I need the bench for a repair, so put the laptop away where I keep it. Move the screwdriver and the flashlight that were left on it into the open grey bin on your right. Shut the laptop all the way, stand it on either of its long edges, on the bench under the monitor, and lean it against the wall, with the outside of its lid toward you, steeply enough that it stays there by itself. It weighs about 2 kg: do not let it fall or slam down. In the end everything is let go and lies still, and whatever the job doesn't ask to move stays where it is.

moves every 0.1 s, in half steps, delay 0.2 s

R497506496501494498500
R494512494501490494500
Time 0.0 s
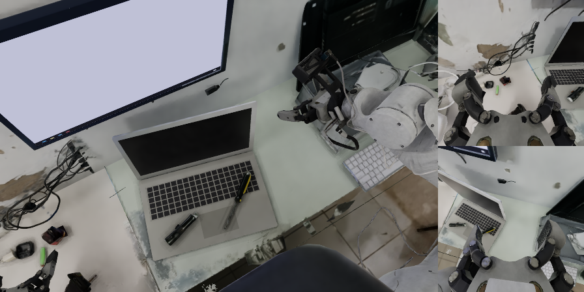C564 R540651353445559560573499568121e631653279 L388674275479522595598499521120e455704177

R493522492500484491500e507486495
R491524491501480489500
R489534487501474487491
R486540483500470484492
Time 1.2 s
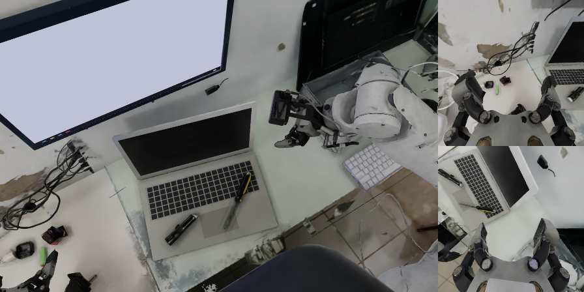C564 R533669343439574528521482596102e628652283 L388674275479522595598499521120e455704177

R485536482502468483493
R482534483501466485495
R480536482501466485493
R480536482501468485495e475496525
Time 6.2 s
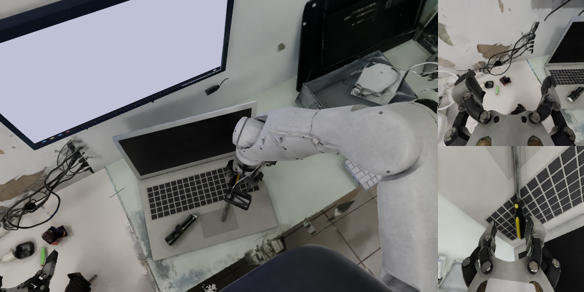C564 R514724327490599487410496542056e562604302 L388674275479522595598499521120e455704177

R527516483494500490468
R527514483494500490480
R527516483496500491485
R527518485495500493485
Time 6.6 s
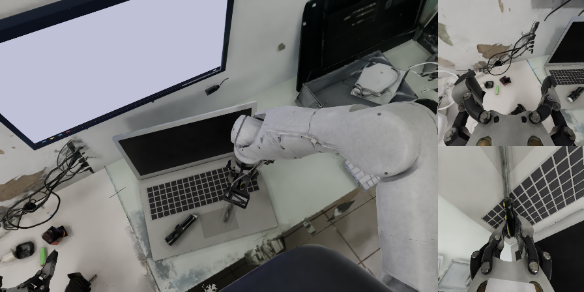C564 R513723328490599488409495542016e561603301 L388674275479522595598499521120e455704177

R524516486495500493485
R524516486495500493490
R524516486497500494490
R524516486497500494490
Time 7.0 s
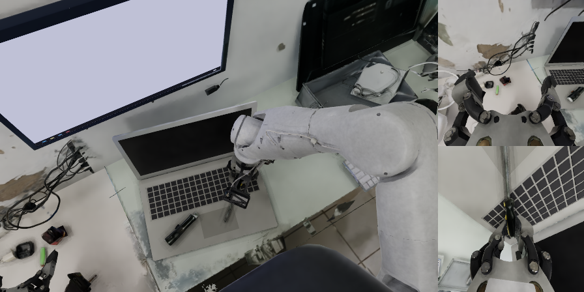C564 R513723328490599488409496542016e561603301 L388674275479522595598499521120e455704177

R522516485495500493490
R522516485495500493490
R524516486495500493490
R524516486497500494490
R524516486497502494490
R512508491497500496536
R505504496498500499536
R495500502500500500528
R488494505501500503509
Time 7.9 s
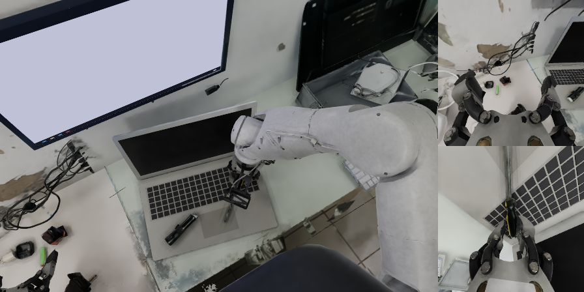C564 R514724327491599488409497542032e561603301 L388674275479522595598499521120e455704177

R494500506500496500500
R502504508497494496500e480504498
R504508509497496496500e477504496
R508510511499496497500
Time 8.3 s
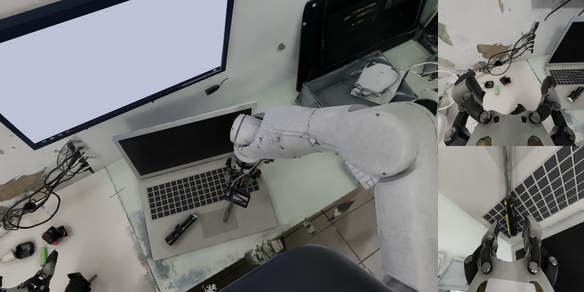C564 R513723328491599487409497541050e561604301 L388674275479522595598499521120e455704177

R507512508499496497500
R505512507499496497500
R504508502
R503504499
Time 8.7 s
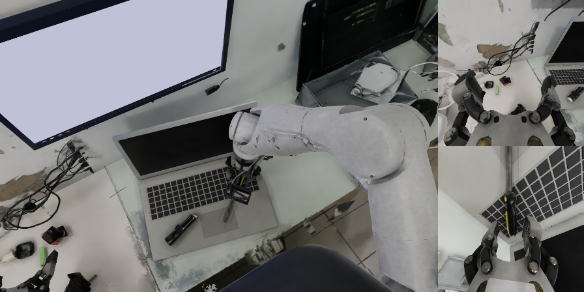C564 R514725330493599486407499538050e558605301 L388674275479522595598499521120e455704177

hold
hold
R501506498
R503512499
R503508499498500499460
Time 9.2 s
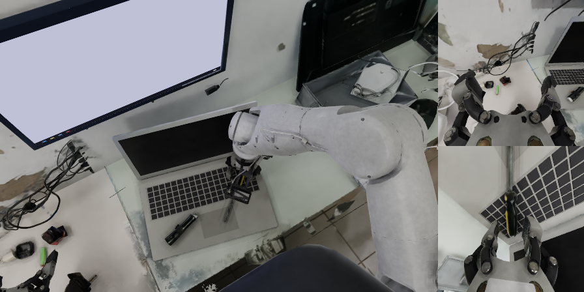C564 R514725331494599486407500537050e557606302 L388674275479522595598499521120e455704177

R502504501500500500460
R500500500500500500463
R501500498500500500482
R500502500500500500482
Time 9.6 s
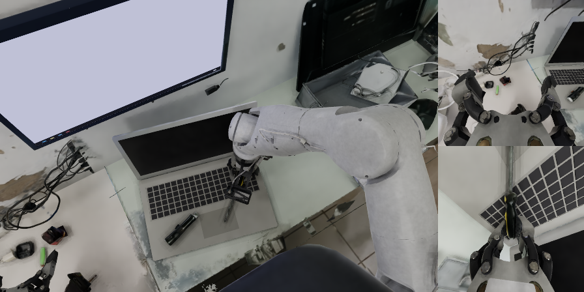C564 R515726330494599485407500537019e557606302 L388674275479522595598499521120e455704177

R501502498500500500482
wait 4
R506474501500506500490
R511448504500514500490
R517416511502522501490
R523400512502526501490
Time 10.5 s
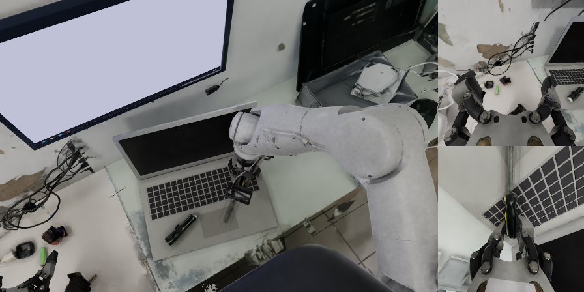C564 R516724330494599485408501540019e558604301 L388674275479522595598499521120e455704177

R537404520502530501490
R550416525502534501490e530442457
R561442526502536501490e522454464
R565462527503536499490
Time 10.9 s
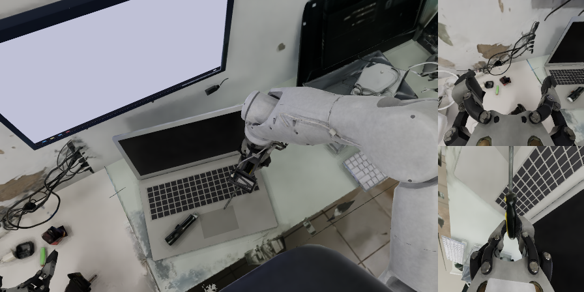C564 R522706332491599486418501557019e566594295 L388674275479522595598499521120e455704177

R545480518501524498490
R545486518500522500490
R556490522502530501490
R549492518502524501490e498486487
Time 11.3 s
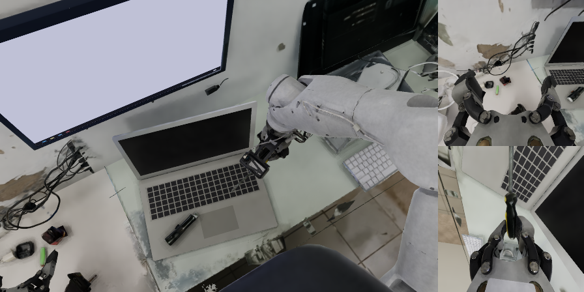C564 R532699336489599489432501574019e569587290 L388674275479522595598499521120e455704177

R546492516500524500490e493488487
R558490523501530498490
R550494521501522498490
R548492520500524500490
